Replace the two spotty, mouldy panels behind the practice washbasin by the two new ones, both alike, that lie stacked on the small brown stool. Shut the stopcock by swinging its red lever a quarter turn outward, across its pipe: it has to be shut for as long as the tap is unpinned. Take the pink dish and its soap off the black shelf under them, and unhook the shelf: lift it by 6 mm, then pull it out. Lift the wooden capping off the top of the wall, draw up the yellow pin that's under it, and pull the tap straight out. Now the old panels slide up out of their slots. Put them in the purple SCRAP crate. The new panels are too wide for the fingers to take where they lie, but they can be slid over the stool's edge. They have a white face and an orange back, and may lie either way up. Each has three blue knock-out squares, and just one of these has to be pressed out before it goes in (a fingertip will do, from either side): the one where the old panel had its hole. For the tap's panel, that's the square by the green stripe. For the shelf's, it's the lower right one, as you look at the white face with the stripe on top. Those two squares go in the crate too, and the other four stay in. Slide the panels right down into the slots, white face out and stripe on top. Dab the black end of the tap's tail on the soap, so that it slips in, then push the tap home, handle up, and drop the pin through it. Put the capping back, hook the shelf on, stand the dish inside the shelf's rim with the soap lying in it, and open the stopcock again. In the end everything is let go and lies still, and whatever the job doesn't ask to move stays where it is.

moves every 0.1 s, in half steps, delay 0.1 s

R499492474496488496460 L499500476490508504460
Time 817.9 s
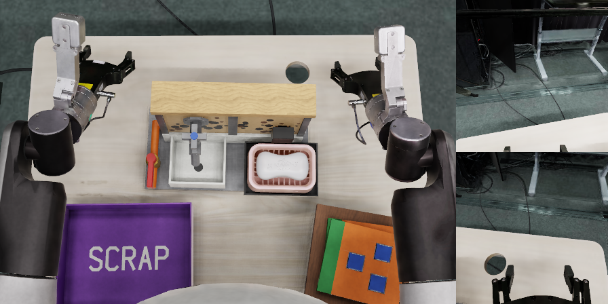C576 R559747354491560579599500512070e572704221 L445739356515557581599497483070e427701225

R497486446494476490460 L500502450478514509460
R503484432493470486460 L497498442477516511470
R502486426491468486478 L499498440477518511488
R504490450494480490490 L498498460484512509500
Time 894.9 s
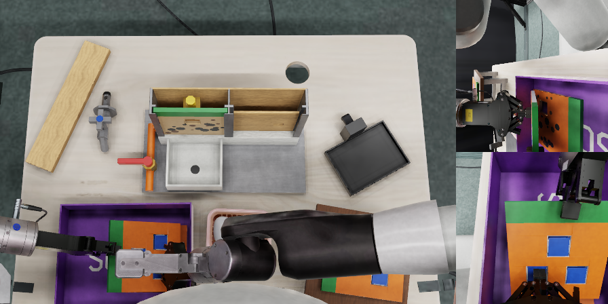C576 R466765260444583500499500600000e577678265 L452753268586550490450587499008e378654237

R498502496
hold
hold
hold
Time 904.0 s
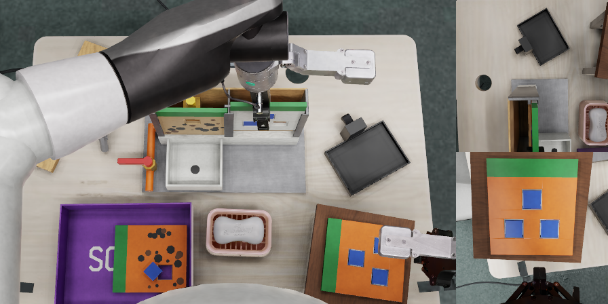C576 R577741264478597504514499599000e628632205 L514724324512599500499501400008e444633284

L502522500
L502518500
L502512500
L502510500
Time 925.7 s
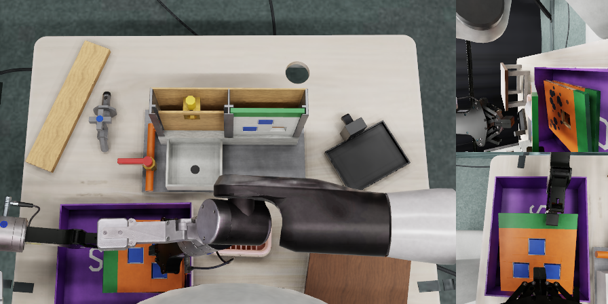C576 R465744267450586494496504600000e577676266 L450749272595532495468595500008e381658241

R484508497504502498500 L498508498500500502492e498506490
R486508497504502498500 L496508498500498504492
R488508499e483494511 L496508498
R486508499502502498500e481490513 L498506500500500502492
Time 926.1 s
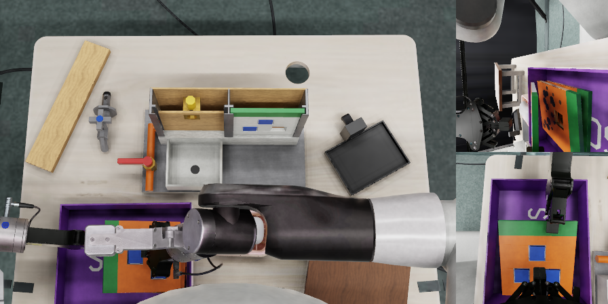C576 R462746265451587497498502600000e573678266 L450751271594534495466594500008e381658240

R488508505506502498500 L498506500
R492506500 L500504500
R500504496
Re496492506
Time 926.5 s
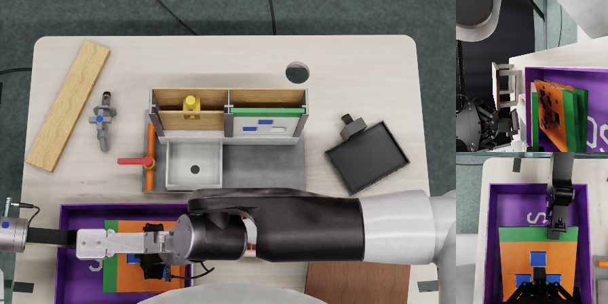C576 R460746266451587499499500600000e571678268 L450752272593535495465594500008e381659240

Re496492506
R500500506
hold
hold
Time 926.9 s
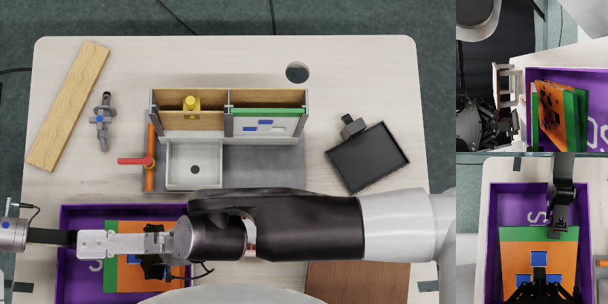C576 R460747266452588499499500600000e570677268 L450752271594535495465594500008e381659240

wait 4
R492518500
R486530499500500498500
R488530495
R490524494
R492522496e484494509
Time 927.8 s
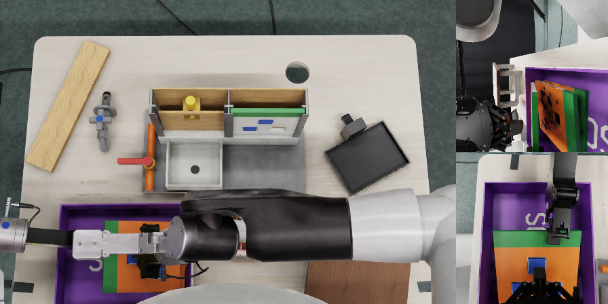C576 R458752266452588500499500600000e567678268 L450752271594535495465594500008e381659240

R492520496500498498500e485492511
R496512504
R496510500
R496512500
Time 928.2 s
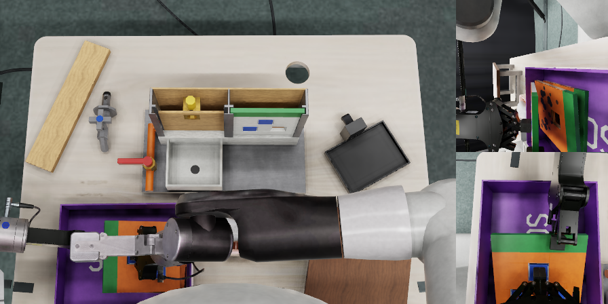C576 R457755266453588499498499600000e565677269 L450752271594535495465594500008e381659240

R496508498
R498510498
R498514498
R498512496
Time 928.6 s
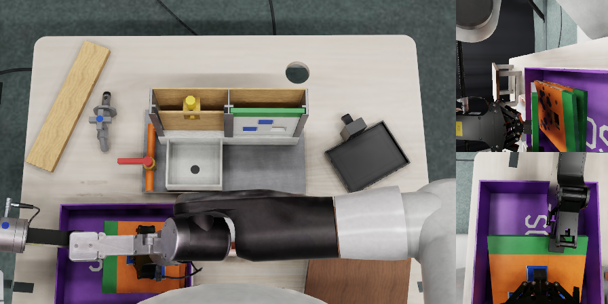C576 R456757266453588500498499600000e564678269 L449752271593535495465594500008e381659240

R500506496
Re498492506
Re498492506
hold
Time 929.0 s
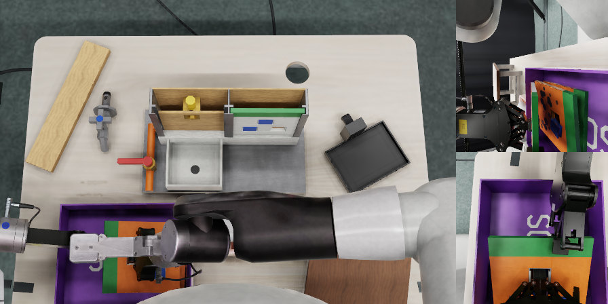C576 R456758265453588499498500600000e563677269 L450752271594535495465594500008e381659240

hold
hold
R514472501
R528446501
R522460507
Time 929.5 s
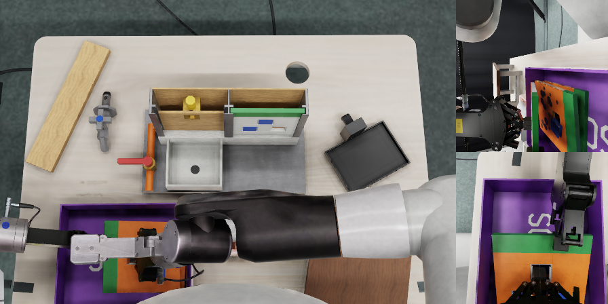C576 R458754265453588499497500600000e565676270 L450752271594535495465594500008e381659240

R531466511502498500500
R547458510502496496500
R555448515502496496500
R537464512e531454519
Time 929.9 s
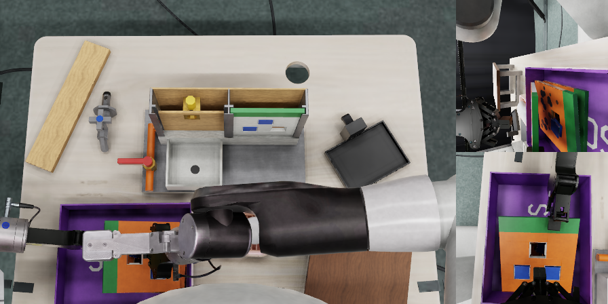C576 R466744266455589498495500600000e573669272 L450752271594535495465594500008e381659240

R545476516504494496500e529444521
R561478521506488492500
R569474527506488492500
R549482520506492494500
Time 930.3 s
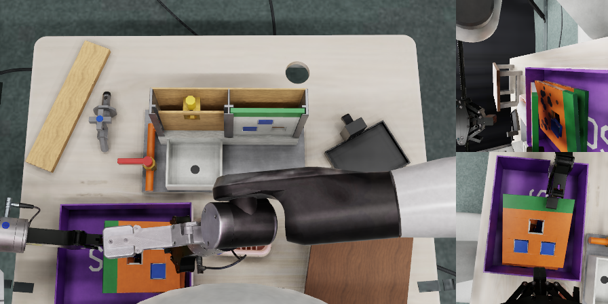C576 R477740269458591497488498599000e580659275 L450752271594535495465594500008e380658240

R545484518504492494500 L500470500
R553482513502490494500 L500440500
R553480521504492494500 L498426510498494504492
R547482518504492494500e524448501 L501426516494490508492
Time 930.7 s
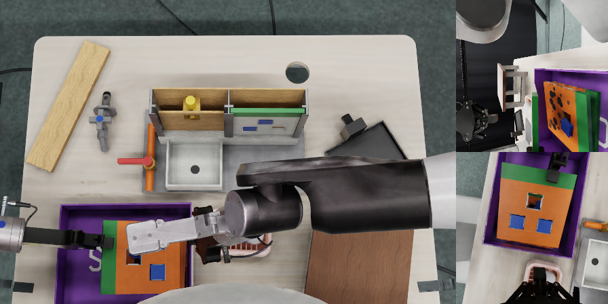C576 R486736272462593496481497598000e586650276 L450743271593536495463593497008e377652236

R541484514504492494500e520452501 L503424516494488508492
R549482518504492494500 L507428524489482511492
R557480517504490494500 L512434531483476515492
R561478521506490492500 L514440533483474517492
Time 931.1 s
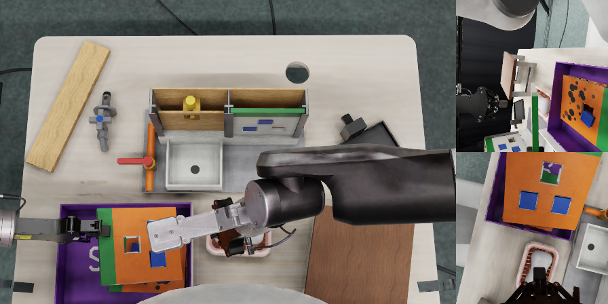C576 R496733274467594495474496597000e591640275 L452730276589545503456588482008e372642227

R561478521506490492500 L514446531483474517492
R559478523504490494500 L514450531483474517492
R559478525504490494500 L516452533483474517492
R558478531504490492500 L516452533483474517492
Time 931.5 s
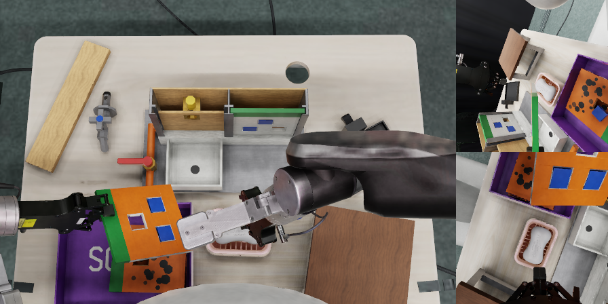C576 R508729278472596495466495594000e597631272 L455720282581558513451578460008e370636220

R556478533504490492500 L516450531483476519492
R554480539506490492500 L514450531483476519492
R552482540506490492500 L516450533485474517492
R548482544504490492500 L516454533483474517492
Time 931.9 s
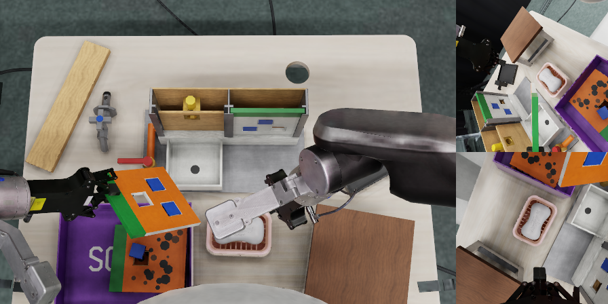C576 R519725284478597495457495590000e600624268 L457711289569570518452563440008e370634219

R548482546504492494500e513486485 L520456533483476517492
R546484550506492494500e513490487 L522456537483476517492
R542486548504490494500 L524458537483476517492
R542486548504490492500 L524462539483476519492
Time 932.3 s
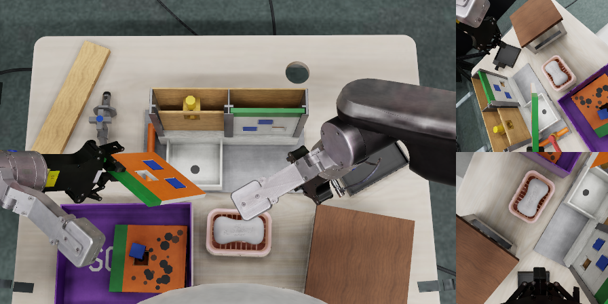C576 R528722293483598495450495586000e602621266 L461704296555581519458546422008e372634228

R544486550504490492500 L526464539483476519492
R542486548504490492500 L528466543483476517492e532512587
R542486548504490492500 L530470543483476517492e540508590
R542486548504490494500 L534476542483474517492
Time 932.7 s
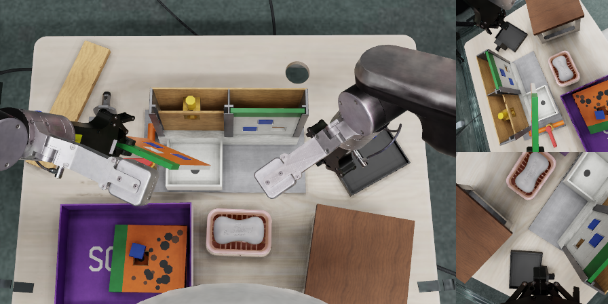C576 R536719303489599496443497582000e602618265 L465698303540590516470529409008e378635244

R542486548504490494500e502498498 L532478544483476517492
R542486548504490492500 L532478546481476517492
R540486548504492492500 L532480544481474519492
R538486544504492494500 L532482544483476517492e574444573
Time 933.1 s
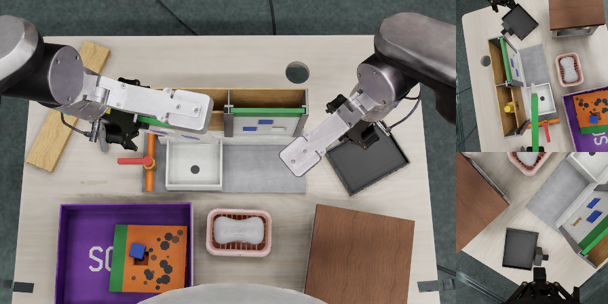C576 R545717313495600498437498577000e602617265 L471694312525596508486512402008e390631262

R534488536504492494500 L526488541487480515492e567440555
R527492529502494494500 L514488539491484514492
R515496515 L507494520494492508492
R513496513500498498500 L503502518
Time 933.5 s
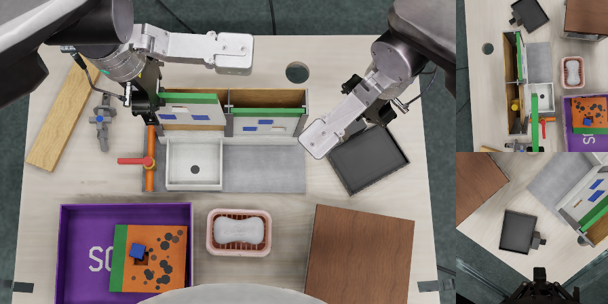C576 R550715319498600500433499574000e601616266 L476692318517599502495503400008e401623271

R513496513502496498500 L499508520498496502492e518474507
R513496513 L501510520e520468507
R511496511500498498500 L495506520500496504492
R513498511500498498500 L497504516
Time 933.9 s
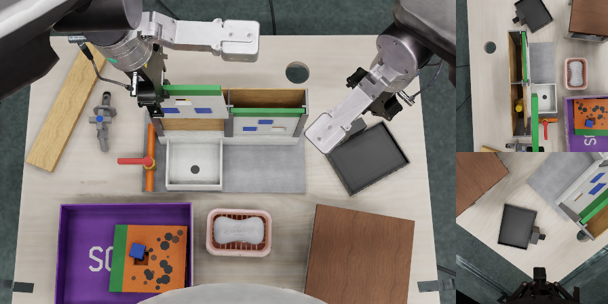C576 R553714321499600500432499573000e600616266 L476694321516599501497502400008e405619273

R511498511502496498500 L499506514498498502492
R510498510 L501508514498498502492e520474507
R508498508 L499508512e520470505
R506498504 L493500512
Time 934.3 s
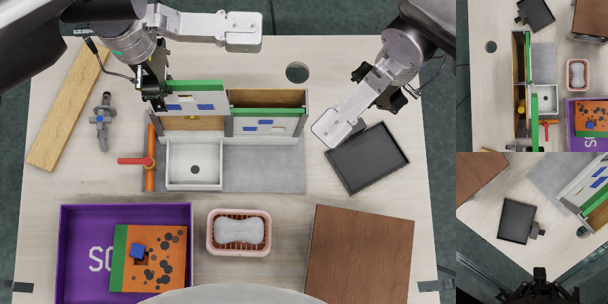C576 R554714323499600501430499572000e600616266 L477695323516599500498500400008e407617274

L496498506
hold
hold
L496500502
L496500502
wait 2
L498504502
L498508502
L498512502
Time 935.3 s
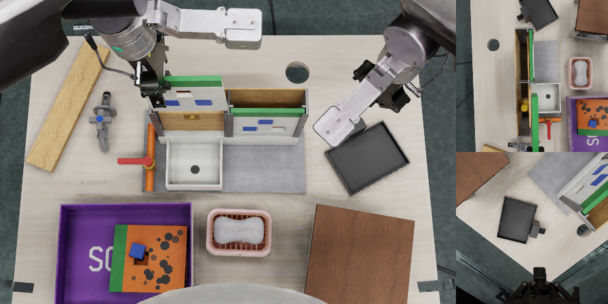C576 R555713323500600501430499572000e600616266 L477695324515599501499501400008e408615274

L498512502e506488500
L496510500e506484500
L492506502
L494508500
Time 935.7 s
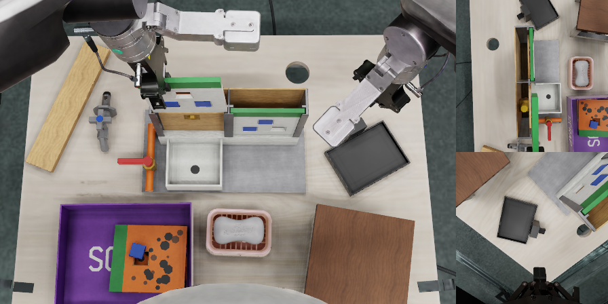C576 R555713323500600501430499572000e600616266 L476697324515599500499501400008e409614274

L496510500
L498512500
L498514502
L498510502e506492502
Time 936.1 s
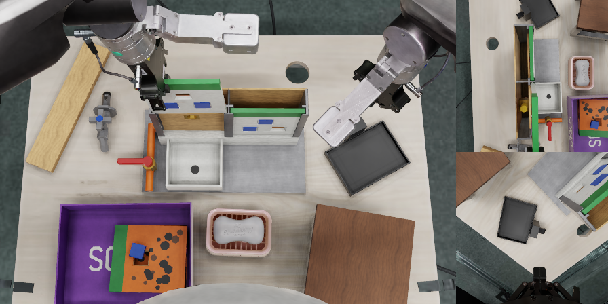C576 R555713323500600501430499572000e600616266 L476699324515599500499501400008e409615274

L498504502e506490500
hold
hold
hold
